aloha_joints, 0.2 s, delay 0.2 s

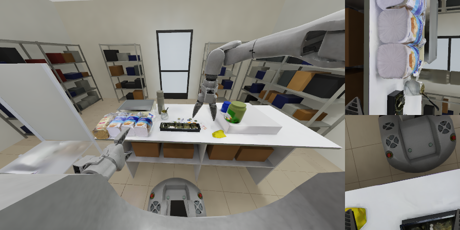R joints 31 -37 -121 -79 14 40 77, 289 -173 211, 0 0 -100, 25 97 0, 119. L joints 153 -18 -12 -163 -97 21 25, 121 251 187, 93 -1 -36, 36 1 93, 119. Base. Camera -227 25 568, 84 0 -54, 0 -100 -1
[2.673, -0.315, -0.212, -2.853, -1.700, 0.370, 0.440, 0.99, 0.544, -0.652, -2.114, -1.384, 0.248, 0.700, 1.336, 0.99, 0.000, 0.000, 0.000]

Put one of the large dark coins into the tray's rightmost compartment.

[2.673, -0.315, -0.212, -2.853, -1.700, 0.370, 0.440, 0.99, 0.544, -0.652, -2.114, -1.385, 0.248, 0.700, 1.336, 0.99, 0.020, 0.003, 0.018]
